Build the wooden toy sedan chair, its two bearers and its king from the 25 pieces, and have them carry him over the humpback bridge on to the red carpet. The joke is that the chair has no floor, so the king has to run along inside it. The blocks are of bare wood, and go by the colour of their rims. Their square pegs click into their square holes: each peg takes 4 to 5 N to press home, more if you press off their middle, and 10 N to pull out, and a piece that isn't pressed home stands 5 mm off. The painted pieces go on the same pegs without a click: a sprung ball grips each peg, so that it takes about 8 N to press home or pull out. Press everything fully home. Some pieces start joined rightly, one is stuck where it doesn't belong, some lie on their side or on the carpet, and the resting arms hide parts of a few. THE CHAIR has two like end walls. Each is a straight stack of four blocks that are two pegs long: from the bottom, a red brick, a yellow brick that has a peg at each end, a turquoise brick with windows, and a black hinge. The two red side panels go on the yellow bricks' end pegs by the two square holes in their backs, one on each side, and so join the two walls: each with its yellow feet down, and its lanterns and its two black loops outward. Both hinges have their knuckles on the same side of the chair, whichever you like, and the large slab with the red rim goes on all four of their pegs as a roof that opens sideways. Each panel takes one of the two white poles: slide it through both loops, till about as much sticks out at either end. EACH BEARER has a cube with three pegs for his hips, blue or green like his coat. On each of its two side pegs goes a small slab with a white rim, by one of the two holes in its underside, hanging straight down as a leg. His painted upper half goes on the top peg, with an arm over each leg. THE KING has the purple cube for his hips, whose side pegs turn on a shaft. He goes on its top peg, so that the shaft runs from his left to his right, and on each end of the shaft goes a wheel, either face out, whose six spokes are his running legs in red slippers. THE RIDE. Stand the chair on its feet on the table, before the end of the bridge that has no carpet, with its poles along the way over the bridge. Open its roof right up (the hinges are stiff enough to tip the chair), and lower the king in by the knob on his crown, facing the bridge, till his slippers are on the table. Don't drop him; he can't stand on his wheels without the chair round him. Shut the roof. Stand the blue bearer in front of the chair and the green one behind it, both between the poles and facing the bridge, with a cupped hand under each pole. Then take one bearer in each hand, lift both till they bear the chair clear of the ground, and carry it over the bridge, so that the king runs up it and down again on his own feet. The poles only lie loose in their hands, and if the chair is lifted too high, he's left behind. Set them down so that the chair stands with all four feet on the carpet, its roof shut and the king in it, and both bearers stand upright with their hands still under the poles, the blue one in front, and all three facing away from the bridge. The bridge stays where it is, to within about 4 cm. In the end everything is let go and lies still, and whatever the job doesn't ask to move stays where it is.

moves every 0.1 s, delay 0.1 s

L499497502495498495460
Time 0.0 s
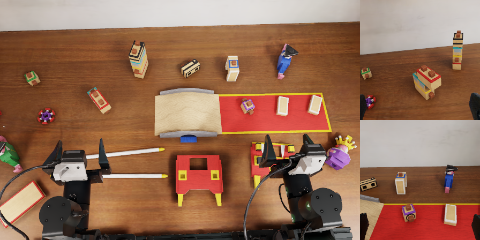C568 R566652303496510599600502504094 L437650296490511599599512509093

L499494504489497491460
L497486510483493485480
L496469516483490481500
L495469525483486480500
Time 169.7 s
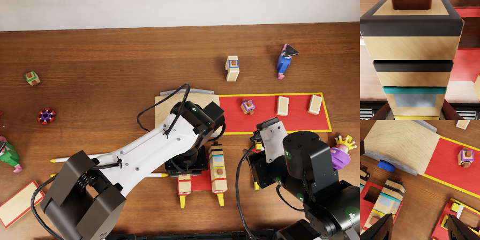C568 R543650294471575559591501542050 L501677282499596473600502505031

L495518502500500504490
L493518502499500506490
L491521502499500507490
L488525502499501509490
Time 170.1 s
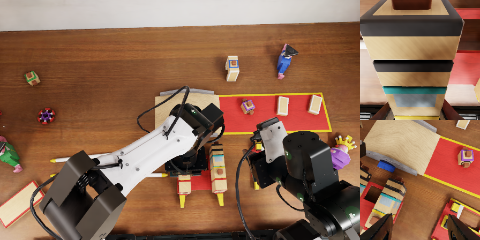C568 R543650294471575559591501542050 L501679282500597474600501505031

L489523502498501509490
L489522502498501509490
L492515501498500507490
L495508501498500504490
L497505501498500503490
L498502500498500502490
L499503501
L499503501
L499503501
L499503501
L499503502
L499503502
L500503501
L500502501
L500503501
L500503501
L499503501
L499503501
L500503501
L500503501499500502520
L500503501499500502520
L499503502499500502517
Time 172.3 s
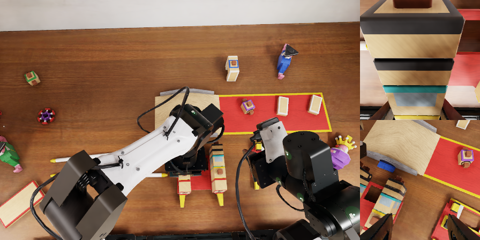C568 R543650294471575560591501542050 L501680282500597474600502505040

L500502502
L500501502
L500501502
L501501502
L501501502
L501501502
L501501502
L501501502
L501501503
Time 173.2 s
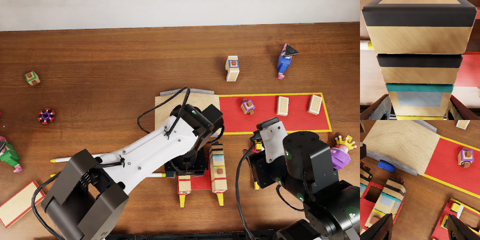C568 R543650294471575560591501542050 L500680282498596473600503505049

L502500503
L501499502
L501499502
L501499502
L501499502
L501499501
hold
R506507503498495492527 L498485507503501497500
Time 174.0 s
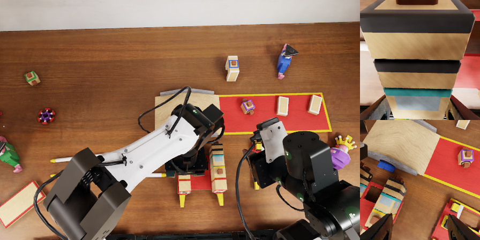C568 R543650294471575560591501542050 L500680282498596473600503505049

R512515506496491484527 L495470512505502495500
R521523508493483475513 L482454520516507488500
R527529509491476469500 L469440528528511480500
R530529508489469469500 L455441524536514479500
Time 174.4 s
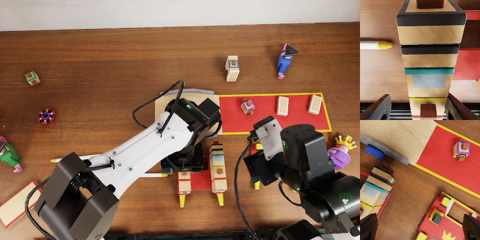C568 R548656296480583552587490549077 L497673285503598479600498502049

R530530505487465470500 L447452516539517484500
R530528503486461474500 L445470507539518492500
R530529500484459477500 L446478503540517498500
R530529496482458482500 L451485500537515503500
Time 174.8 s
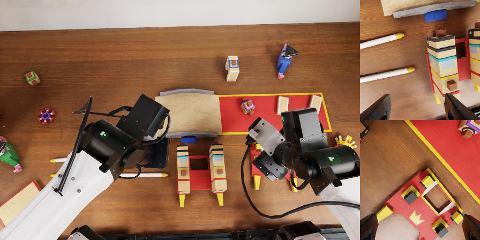C568 R558667297494595531563480575077 L482655291523595522597480485049

R528529494481458486500 L456490499534512506500
R524527492483461491500 L465497499527509508500
R521525491484464495500 L472500499522507508500
R515522492488471497500 L481502499515505507500
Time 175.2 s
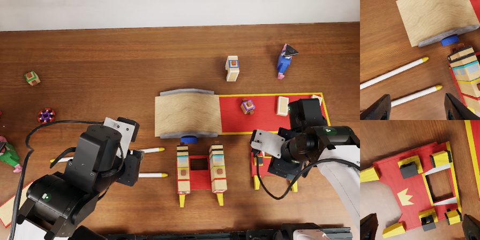C568 R567678295500600510530491595077 L469650291525581553595490470049

R511521493490477499500 L486503499511504506500
R506516494494485500500 L492504500507503504500
R504514495496491500500 L495505500504501502500
R502510494497495500500 L497505500
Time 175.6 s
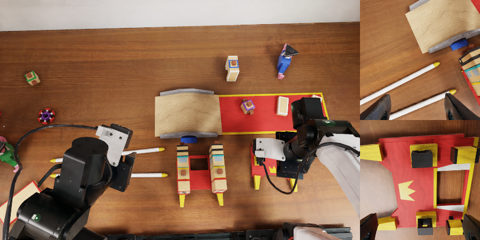C568 R570683295500600502510498599077 L465649291524576560594498465049

R502510491496497501500 L497504500
R501509490496498501500 L497504500
R501509490496499501500 L498503500
R500509491496499501500 L498503500
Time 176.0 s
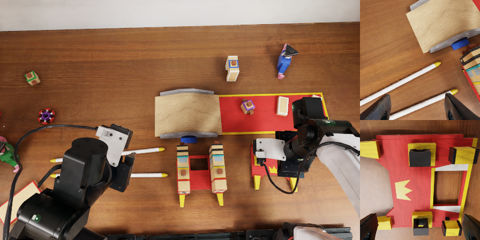C568 R570683295500600502507498600077 L465650291523576561594499465049

R500509491496499501500 L498503500
R500508491496500501500 L498503500
R500508490496500501500 L498504500
R500508491496500501500 L498503500
R500508490496500501500 L499503500
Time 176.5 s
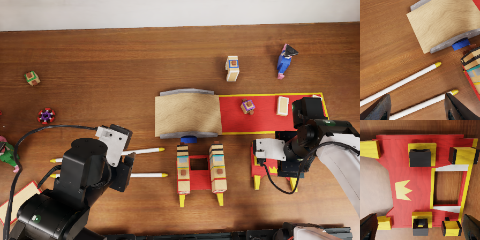C568 R570683295500600502507498600077 L465650291523576561594499465049

R500508490496500501500 L499502500
R500508491496500501500 L499502500
R500508491496500501500 L499502500
R500508490496500501500 L499502500
R500508490496500501500 L499502500
R500508490496500501500 L500502500
R500508491496500501500
R500508491496500501500
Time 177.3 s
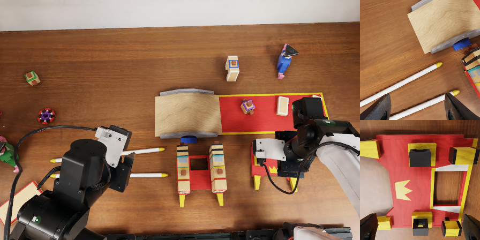C568 R570683295500600502507498600077 L464650291523575562594499466049

R500507493496500501500
R500506493497500501500
R500508490496500501500
R500511487494500501500
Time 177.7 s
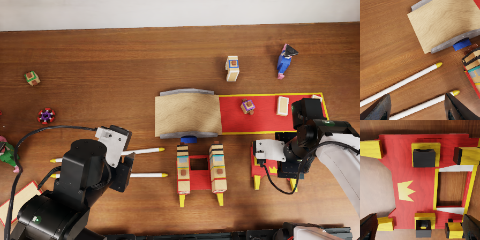C568 R570684294500600500507499600077 L464650291523575562594499466049

R500510488495499501500
R500508491496499501500
R500503497498500501500
R500499501500500500500
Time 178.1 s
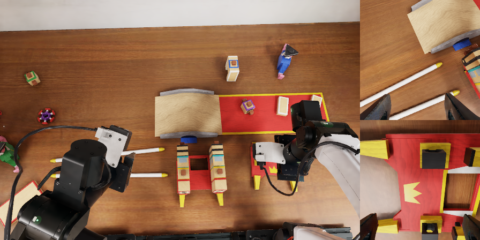C568 R570685293500600498507502600077 L464650291523575562594499466049

hold
hold
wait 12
R500510500
R500518500501500501500
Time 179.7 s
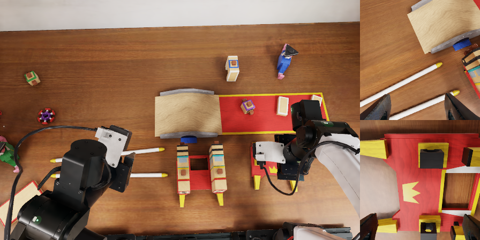C568 R570685293500600499507501600077 L464650291523575562594499466049

R500519497
R499521488496500501500
R499521488496500501500
R499521488497500501500
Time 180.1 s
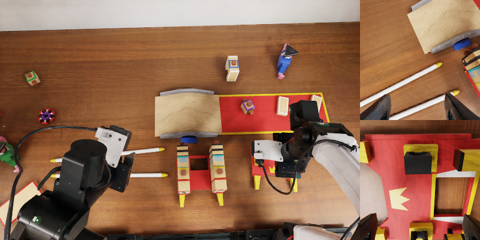C568 R571689296500600502507498600077 L464650291523575562594499466049

R499518487497500501500
R499516487496500501500
R499515488496500501500
R499516488497500501500
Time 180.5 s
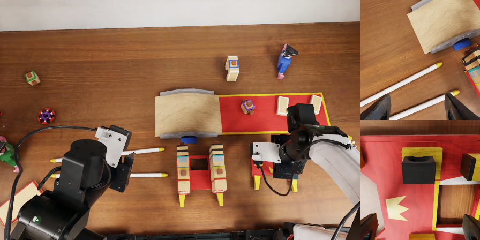C568 R571693296500600502507498600077 L464650291523575562594499466049

R499513488497500501500
R499512488497500501500
R499512489497500501500
R499511488497500501500
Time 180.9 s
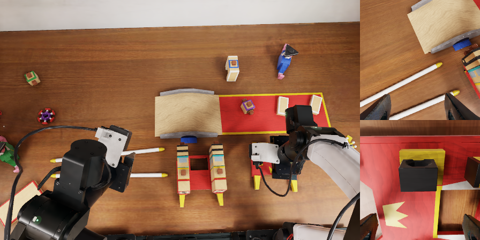C568 R571695296500600502507498600077 L464650291523575562594499466049

R499509487496500501500
R499508487497500501500
R499508487497500501500
R499508487497500501500
R499508487497500501500
R499508487497500501500
R499508487496500501500
R499508487496500501500
R499508488496500501500
R499508488496500501500
R499508488496500501500
R499508488496500501500
R499508488496500501500
R499508488496500501500
R498511483495500502500
R498514479494499502500
R498514479494499502500
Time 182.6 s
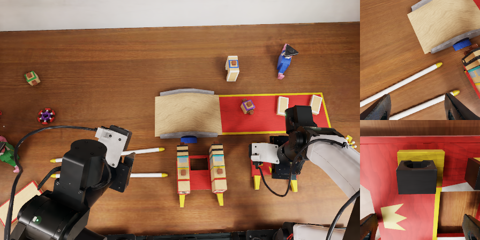C568 R571696296500600502507498600077 L464650291523575562594499466049

R498514479494499502500
R498511483495499501500
R499508488496500501500
R499508488496500500500
R499508488496500500500
R499508488496500500500
R499508488496500500500
R499509488496500500500
R499508488496500500500
R499508487496500500500
R499509488496500500500
R499509488496500500500
R499508487496500500500
R499508487496500500500
R499508488496500500500
R499508488496500500500
R499508488496500500500
R499508488496500500500
R499509488496500500500
R499509488496500500500
R499508488496500500500
R499508488496500500500
R499508488496500500500
R499508488496500500500
R498511483494500501500
R498514479493499501500
R498513479493499501500
R498513479493499501500
R498511484494500501500
R499508488496500500500
R499508488496500500500
R499508488496500500500
R499508488496500500500
R499508488496500500500
R499509488496500500500
R499509488496500500500
R499508488496500500500
R499508487496500500500
R499508488496500500500
R499508488496500500500
R499509488496500500500
R499508488496500500500
R499508488496500500500
R499508488496500500500
R499508488496500500500
R499509488496500500500
R499509488496500500500
R499508487496500500500
R499508488496500500500
R499509488496500500500
R499508488496500500500
R499510486495500501500
R498511484494500501500
R498511484494500501500
R498510484495499501500
R499509486495500500500
R499508488496500500500
R499508488496500500500
R499508488496500500500
R499508488496500500500
R499509488496500500500
R499508488496500500500
R499508487496500500500
R499508488496500500500
R499509488496500500500
R499509488496500500500
R499508488496500500500
R499508488496500500500
R499508488496500500500
R499509488496500500500
R499508488496500500500
R499508488496500500500
R499509488496500500500
R499509488496500500500
R499508488496500500500
R499508488496500500500
R499509488496500500500
R499509488496500500500
R499508488496500500460
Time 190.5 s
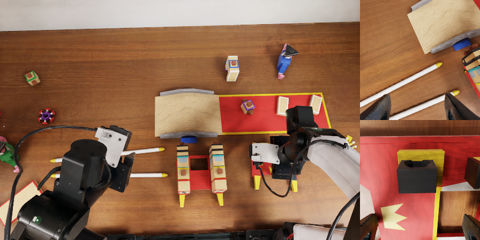C568 R571696296499600503507497600077 L464650291523575562594499466049

R499509488496500500460
R499507494498500500460
R500506499501500500461
R500506498500500500473
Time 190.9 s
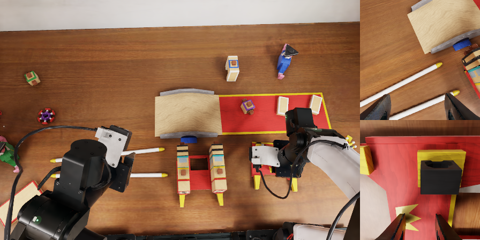C568 R570696293499600498507502600016 L464650291523575562594499466049

R499506500
R499506500
R500506499
R499506498
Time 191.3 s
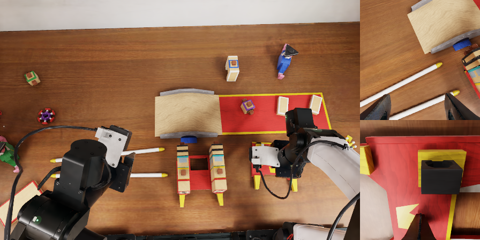C568 R570696293499600499507501600000 L464650291523575562594499466049

R499506498
R499506498
R499506497
R499506497
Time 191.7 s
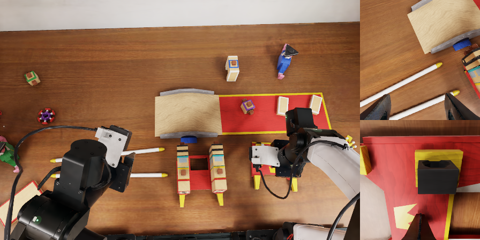C568 R571696293499600499507501600000 L464650291523575562594499466049

R499506497
R499506497
R499506497
R499506497
R499506497
R499506497
R499506497
R499506497
R499506497
R499506497499499500540
R499506497499499500540
R499507492497499500540
R499508487495499501539
R499508487495499501529
